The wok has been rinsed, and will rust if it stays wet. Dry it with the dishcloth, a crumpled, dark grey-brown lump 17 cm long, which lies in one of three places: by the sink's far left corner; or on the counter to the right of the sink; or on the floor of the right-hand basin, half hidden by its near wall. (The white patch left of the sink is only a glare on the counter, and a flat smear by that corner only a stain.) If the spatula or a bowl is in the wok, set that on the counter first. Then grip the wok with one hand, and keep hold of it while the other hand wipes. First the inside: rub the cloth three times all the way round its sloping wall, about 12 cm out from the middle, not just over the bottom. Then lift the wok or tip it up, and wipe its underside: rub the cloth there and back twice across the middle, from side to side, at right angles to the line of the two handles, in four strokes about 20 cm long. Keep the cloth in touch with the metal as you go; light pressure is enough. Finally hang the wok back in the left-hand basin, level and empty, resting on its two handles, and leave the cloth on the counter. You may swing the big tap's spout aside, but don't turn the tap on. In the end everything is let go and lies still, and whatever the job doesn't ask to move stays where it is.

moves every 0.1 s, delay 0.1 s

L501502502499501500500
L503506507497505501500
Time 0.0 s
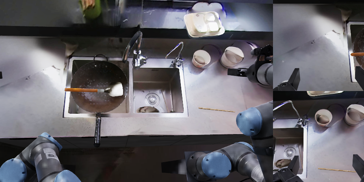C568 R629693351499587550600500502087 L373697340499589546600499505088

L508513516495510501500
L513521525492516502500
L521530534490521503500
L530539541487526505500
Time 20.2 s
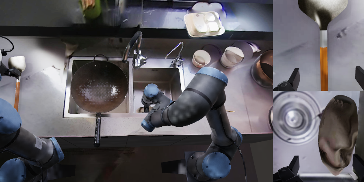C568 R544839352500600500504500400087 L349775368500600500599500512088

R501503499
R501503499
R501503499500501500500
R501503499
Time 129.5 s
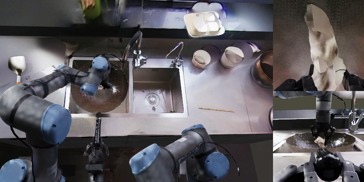C568 R473786292497499600600500503037 L473807374496600501592504461041

L511499493497515494490
L510499494497514495490
L508499492497513495490
L507499490496515495490
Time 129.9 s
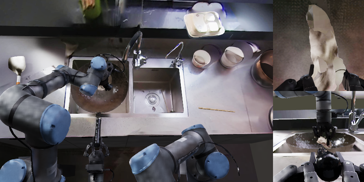C568 R473786292497499600600500503037 L476807372502600498585498448041

L507499490496514495490
L506498489496513496490
L506497488495513496490
L506497488495513495490
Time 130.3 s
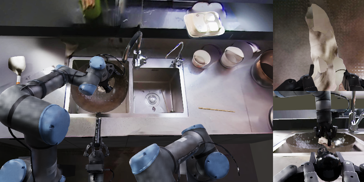C568 R473786292497499600600500503037 L478807367507599492574489433041

L504498487494512496490
L502497486494512496490
L501496484493513497490
L500495485493512497490
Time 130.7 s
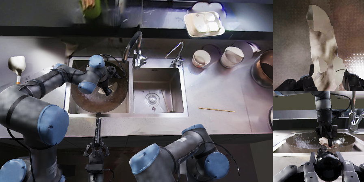C568 R473786292497499600600500503037 L479806362510598482562480424041

L499495485492510498490
L498495484491510498490
L498496487493508499490
L497496487493508500490
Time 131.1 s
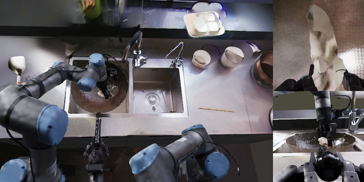C568 R473786292497499600600500503037 L478804357509595471552471419041

L496496486493507501490
L495494485491507501490
L495496484491507501490
L497497489494505501490
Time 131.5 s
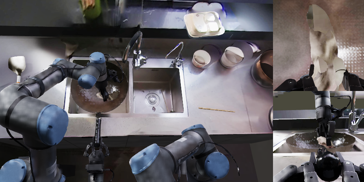C568 R473786292497499600600500503037 L476802352505592462545464419041

L495497490494504502490
L494496489493503503490
L492494487491504504490
L491495486491505504490
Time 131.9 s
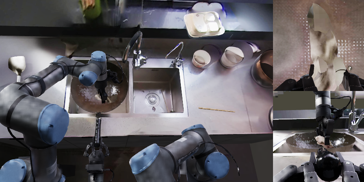C568 R473786292497499600600500503037 L474800348500589454543458420041

L494496489493504503490
L493496490493503504490
L492494490492502506490
L490493488491502508490
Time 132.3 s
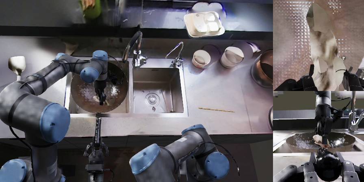C568 R473786292497499600600500503037 L471798344493584446542453422041

L490493488491502508490
L494496492494501505490
L490493491493500509490
L486489488490500514490
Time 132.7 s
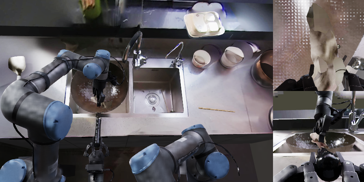C568 R473786292497499600600500503037 L468795341486578439545450426041

L481485486488499519490
L483486488489498520490
L485488490493495521490
L487489492494495522490
